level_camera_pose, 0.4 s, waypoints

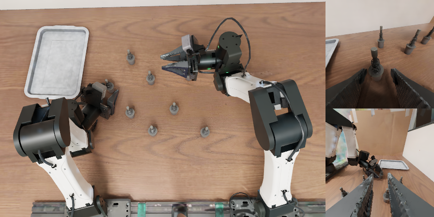R -15 706 386, -100 0 -6, -6 -1 100, 32. L -216 863 368, 43 29 86, 89 2 -45, 48. Camera 895, -3 94 33, 100 3 0
R496677347400500494494499600032 L446716342543529586589502455048

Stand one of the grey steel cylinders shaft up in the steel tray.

R496677347400500494494499600031 L445718344539530587591500459048
